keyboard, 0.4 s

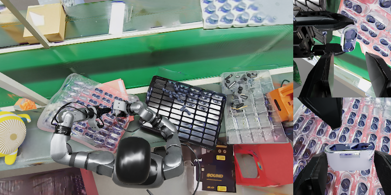R -173 980 243, -82 56 9, 9 -4 100, 54. L -206 939 229, 55 77 33, -83 55 10, 40. Camera 1139, 0 95 30, 100 0 0

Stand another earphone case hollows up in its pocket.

R> k1 x11 L> x1
